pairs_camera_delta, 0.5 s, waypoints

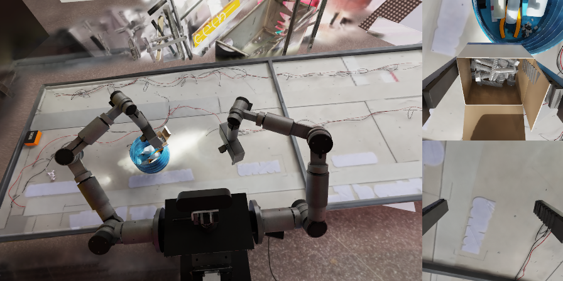R 87 70 1036, 1 46 89, -38 -82 43, 86. L -264 6 1077, 12 40 91, -56 -73 39, 60. Camera 1174, -2 -46 -89

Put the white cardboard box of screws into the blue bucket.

R: position x=+0 y=+0 z=+0 rotation rx=+0.0 ry=+0.1 rz=+0.0 grip=+1 | L: position x=-88 y=+35 z=+131 rotation rx=+0.4 ry=+0.3 rz=-0.3 grip=-7
